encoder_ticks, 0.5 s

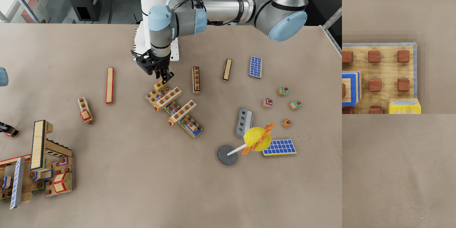R joints 62 -83 76 -56 128 57, 531 -635 16, 0 0 -100, -33 -94 0, 32. L joints -20 -134 -97 -83 -103 -25, 321 20 83, 0 -1 -100, -78 -63 0, 43. Camera 800 5 697, -43 7 -90, 6 100 5
2754,1106,2918,1406,3501,2698,32,1823,519,944,1106,879,1768,43

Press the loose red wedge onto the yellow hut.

2771,1097,2962,1357,3509,2669,1,1809,538,910,1124,870,1775,42
